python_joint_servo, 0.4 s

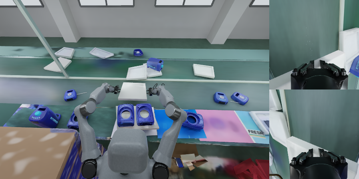R joints -122 -68 54 59 -112 -14 30, 772 -164 178, 55 39 -74, -79 -4 -61, 16. L joints 123 73 -55 -56 113 12 -31, 784 156 175, 55 -34 -77, 79 -11 61, 16. Camera -64 -68 1191, 65 4 -76, 4 -100 -1
right.servo_j([-2.133, -1.195, 0.948, 1.032, -1.954, -0.246, 0.516])
right.gripper.move(0.016)
left.servo_j([2.142, 1.267, -0.953, -0.974, 1.969, 0.203, -0.545])
left.gripper.move(0.016)

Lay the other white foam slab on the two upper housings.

right.servo_j([-1.924, -1.129, 0.938, 1.195, -1.960, -0.216, 0.574])
right.gripper.move(0.015)
left.servo_j([1.908, 1.223, -0.935, -1.187, 1.931, 0.137, -0.581])
left.gripper.move(0.015)
